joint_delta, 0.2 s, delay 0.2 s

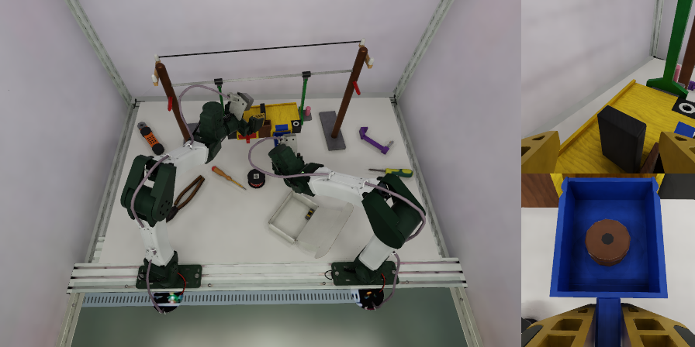R joints 44 95 57 -7 30 27, 368 -71 113, 78 5 -62, 8 -100 1, 13. L joints -22 109 71 28 25 8, 490 30 219, 67 -73 -16, -74 -67 -6, 65. Camera -172 10 950, 50 0 -87, -1 -100 -1

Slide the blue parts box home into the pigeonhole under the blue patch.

R492507508509494494487 L478541565476478495501
